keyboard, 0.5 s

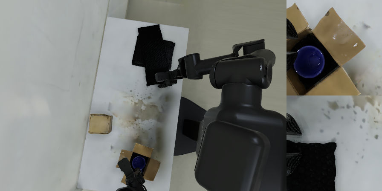R 108 1124 201, -42 91 -7, -17 0 99, 31. L -54 976 -334, -9 99 -6, 85 11 52, 23. Camera 1148, 0 99 10, 100 0 0

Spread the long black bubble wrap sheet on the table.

R> x31
